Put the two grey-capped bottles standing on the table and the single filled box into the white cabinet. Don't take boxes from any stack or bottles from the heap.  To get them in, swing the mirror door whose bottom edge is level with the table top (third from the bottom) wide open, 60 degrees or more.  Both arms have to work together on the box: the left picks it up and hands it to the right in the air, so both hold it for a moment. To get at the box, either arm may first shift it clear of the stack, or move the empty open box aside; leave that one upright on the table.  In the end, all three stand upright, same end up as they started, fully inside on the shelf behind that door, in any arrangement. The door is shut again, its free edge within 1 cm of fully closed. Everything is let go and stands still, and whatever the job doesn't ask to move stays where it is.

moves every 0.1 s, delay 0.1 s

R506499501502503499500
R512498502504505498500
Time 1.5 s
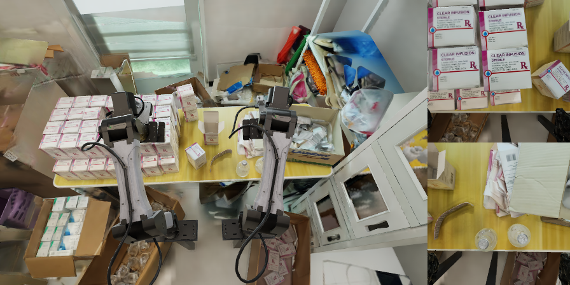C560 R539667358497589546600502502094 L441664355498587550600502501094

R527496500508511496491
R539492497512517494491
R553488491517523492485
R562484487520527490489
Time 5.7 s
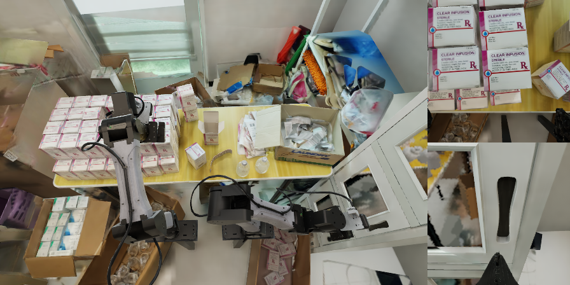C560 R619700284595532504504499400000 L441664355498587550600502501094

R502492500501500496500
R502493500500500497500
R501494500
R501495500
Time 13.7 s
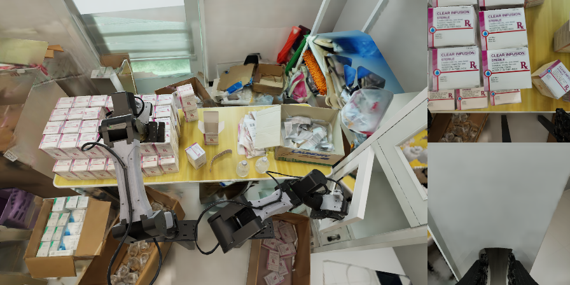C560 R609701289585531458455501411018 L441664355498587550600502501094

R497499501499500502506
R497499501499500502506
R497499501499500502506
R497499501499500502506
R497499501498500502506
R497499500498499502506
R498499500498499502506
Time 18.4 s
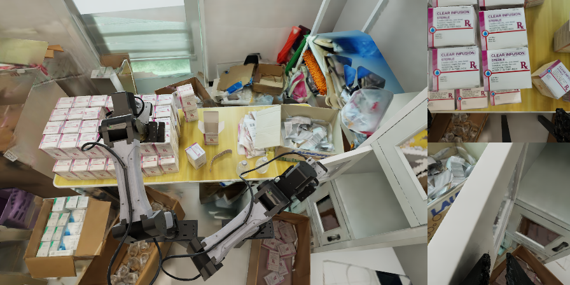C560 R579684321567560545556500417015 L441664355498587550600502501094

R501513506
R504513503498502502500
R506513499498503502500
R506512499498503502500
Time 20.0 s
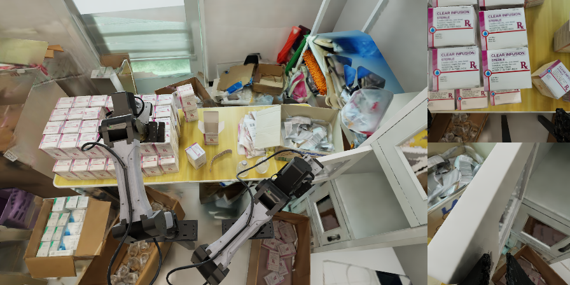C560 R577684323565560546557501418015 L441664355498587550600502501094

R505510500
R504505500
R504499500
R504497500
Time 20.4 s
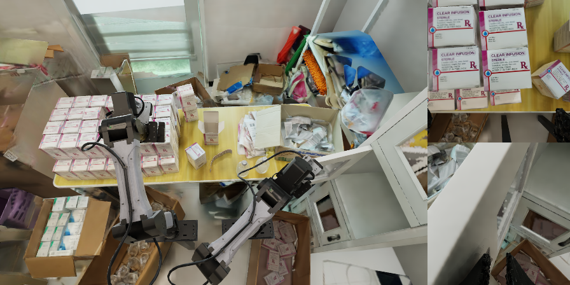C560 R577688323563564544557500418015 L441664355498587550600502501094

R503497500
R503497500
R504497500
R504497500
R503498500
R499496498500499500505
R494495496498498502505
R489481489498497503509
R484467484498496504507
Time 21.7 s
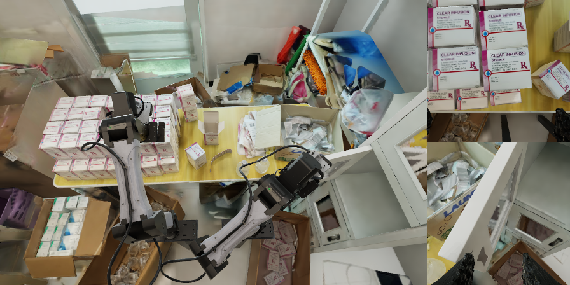C560 R575668320565562545557500418044 L441664355498587550600502501094

R457478550501466500523
R455490549502465499514
R451503545503466498517
R449509546505466497511
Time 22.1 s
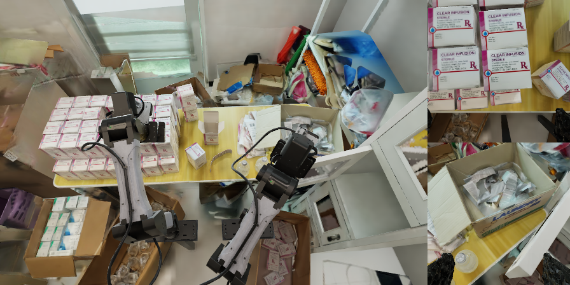C560 R563660335546561564581500442072 L441664355498587550600502501094

R448523544507467497506
R449529541509470497500
R452534534511475497500
R455536530512480498500
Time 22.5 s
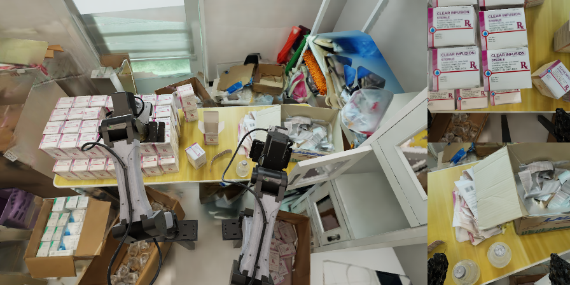C560 R546674346522563574596500472080 L441664355498587550600502501094

R466544521509490499500
R477549513507499500500
R489547504506507500505
R496543499505511501505
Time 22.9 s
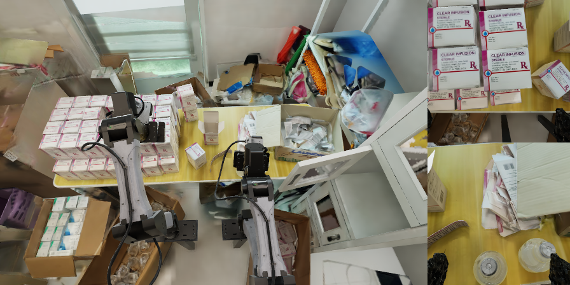C560 R532696350509565576599499489081 L441664355498587550600502501094

R500531498505511501500
R499525499504509501500
R499515500504506501500
R497509501503503501500
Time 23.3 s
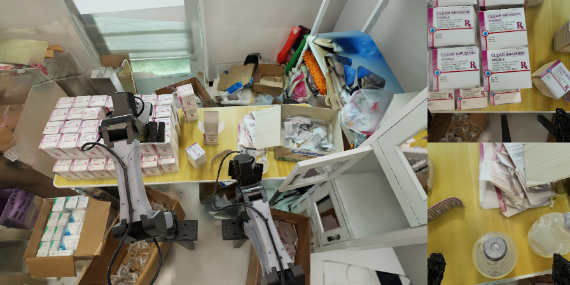C560 R530712347513567573599499484084 L441664355498587550600502501094

R499501503504502501500
R500496504504502500500
R501495503504502500500
R501495503504501500500
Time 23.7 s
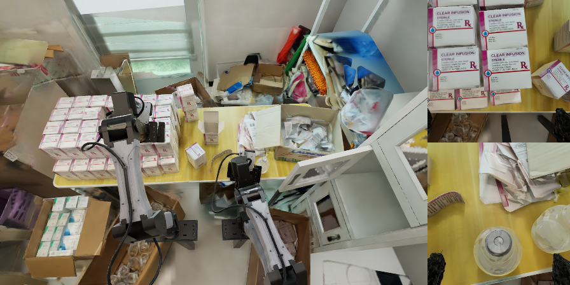C560 R529714346513567573598499482084 L441664355498587550600502501094

R501495503504501500500
R501496503503501500500
R501496503503501500500
R501496503503501500500
R501496503503501500500
R501496502503501500500
R501496502503501500500
R501496502503501499500
R502496502
R501496502
R501496502
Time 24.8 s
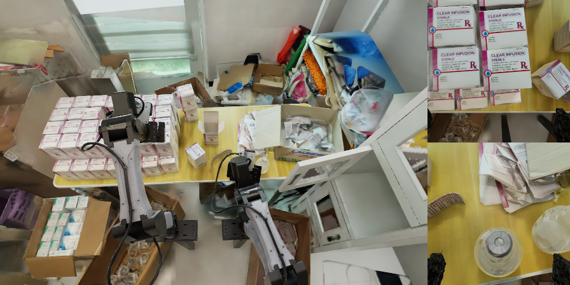C560 R529714346514567573598500482084 L441664355498587550600502501094

R501496502
R501496502
R501496502
R501497502
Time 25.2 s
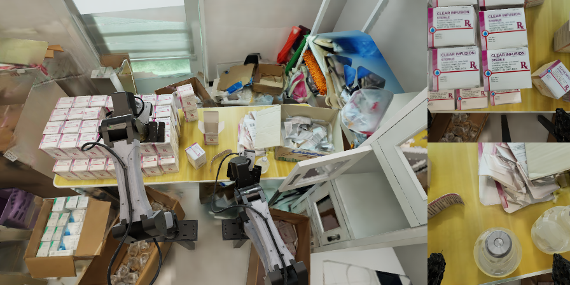C560 R529714347514567573598499482084 L441664355498587550600502501094

R501497502
R501498501
hold
hold
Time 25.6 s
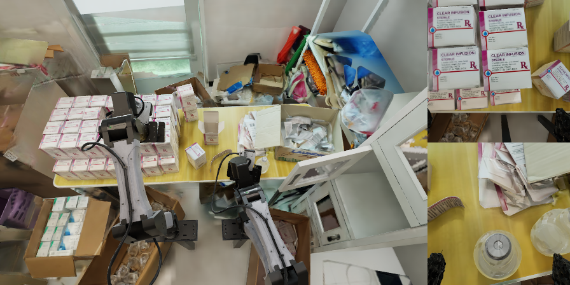C560 R529713347514566574598499481084 L441664355498587550600502501094

R499499507504499501500
R497500514507498502500
R497512518507498502500
R498522520507498501500
R498529517504497501500
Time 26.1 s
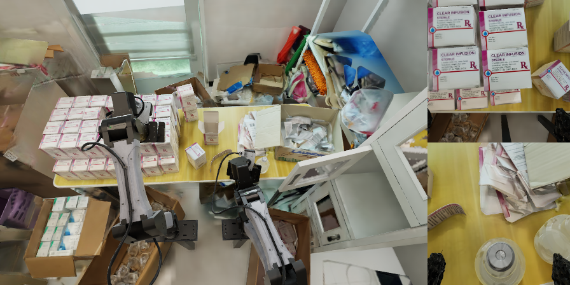C560 R529716350515562577598501480084 L441664355498587550600502501094

R498527514502497501500
R497517513503496502500
R495511513504496502500
R495512511503496502500
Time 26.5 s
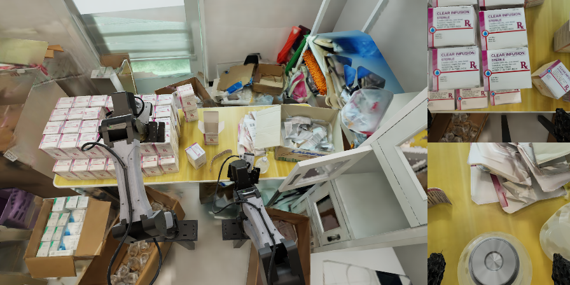C560 R531727351516564575598500479084 L441664355498587550600502501094

R495513509502496502500
R496514505500496501500
R497513501498497501500
R496507502498497501494
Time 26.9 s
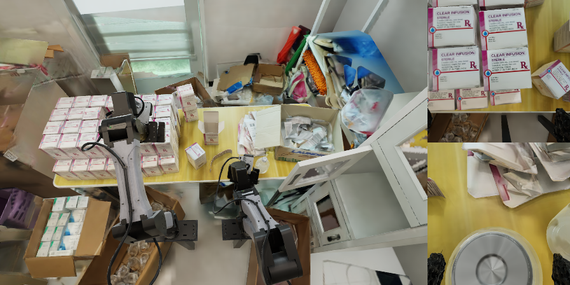C560 R531733352516564575598499479084 L441664355498587550600502501094

R496503502499497501494
R496502502499497501500
R496501502500497501500
R497502501499497501500
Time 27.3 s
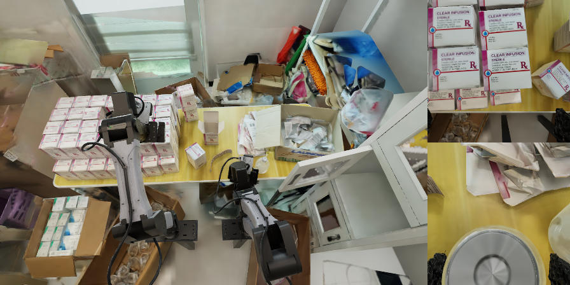C560 R531733352516564575598499479079 L441664355498587550600502501094

R497503501499497501500
R497503500498497501494
R497503500498497501494
R497504499498497501488
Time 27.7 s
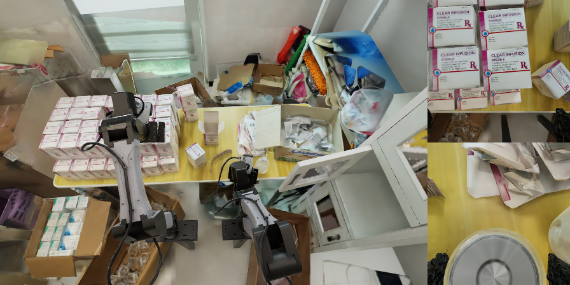C560 R531733353516564575598499479075 L441664355498587550600502501094

R497504499498497501488
R497504500498497501488
R497504499498497501488
R497504499498497501488
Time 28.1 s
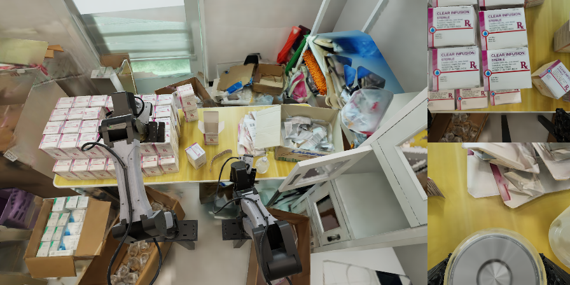C560 R531733353516564575598499479059 L441664355498587550600502501094

R497504499498497501488
R497504499498497501494
R497504499498497501494
R498505494495497501494
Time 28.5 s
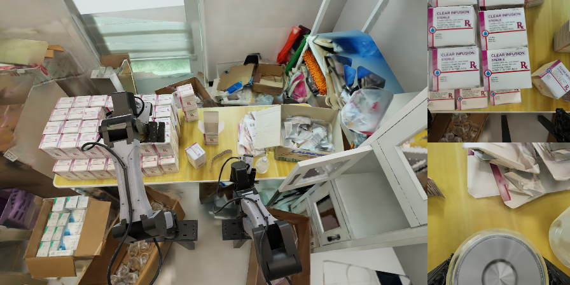C560 R531733353516564575598499480057 L441664355498587550600502501094

R499506489491497500504
R500498485490499499500
R500490482488499499500
R500476481490500499500
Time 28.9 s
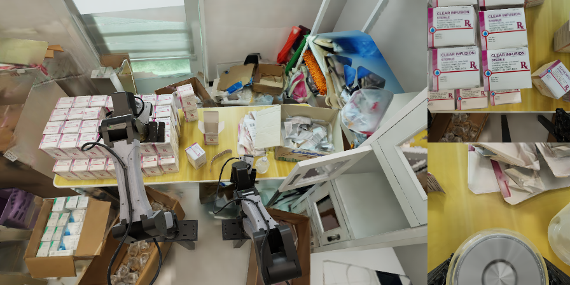C560 R531733351515567573598499481057 L441664355498587550600502501094

R499463483494501499500
R497455488499500500500
R497455490502501500500
R498464494503501500500
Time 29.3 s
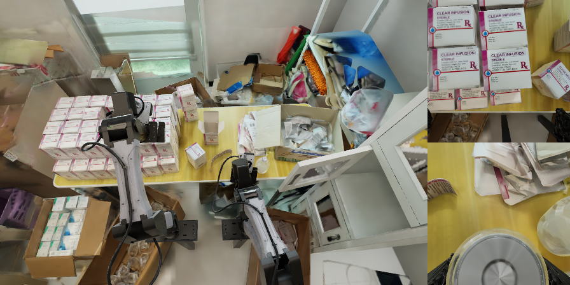C560 R530722348513568572599499483057 L441664355498587550600502501094

R499469498504502500500
R502477500503503499500
R503481501503503499500
R503482502504503499500
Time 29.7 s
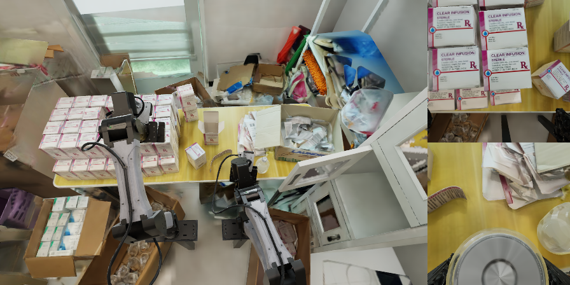C560 R528717347511568572599500485057 L441664355498587550600502501094

R503483502504503499500
R503482503505503499500
R503482503505503499500
R503482504505504499500
R504482504505504499500
